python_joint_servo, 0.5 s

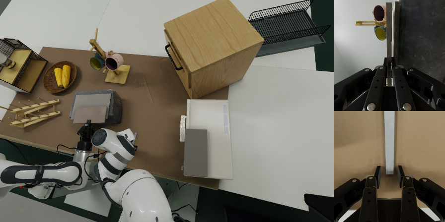R joints 79 -38 -57 -163 -42 131 63, 290 -216 12, 0 -1 -100, -4 -100 1, 34. L joints -59 10 -19 -142 95 90 -61, 376 21 131, 98 19 0, 0 0 -100, 9. Camera 255 -583 921, 30 20 -93, 20 -97 -15
right.servo_j([1.386, -0.663, -1.003, -2.843, -0.740, 2.281, 1.101])
right.gripper.move(0.034)
left.servo_j([-1.027, 0.167, -0.333, -2.478, 1.666, 1.573, -1.057])
left.gripper.move(0.009)

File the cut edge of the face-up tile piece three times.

right.servo_j([1.382, -0.673, -0.995, -2.842, -0.738, 2.272, 1.102])
right.gripper.move(0.000)
left.servo_j([-1.030, 0.162, -0.336, -2.480, 1.659, 1.573, -1.061])
left.gripper.move(0.070)
